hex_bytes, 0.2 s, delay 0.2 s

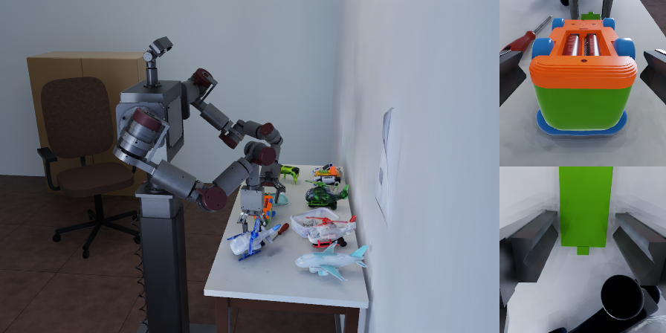R 11 866 1595, 0 100 0, 97 0 -26, 42. L 62 804 1772, -18 49 -85, -98 1 21, 82. Camera 879, 0 34 94, 100 0 0

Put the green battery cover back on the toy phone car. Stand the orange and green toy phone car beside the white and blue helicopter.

8008008008008008007B28097F67FB800800800002
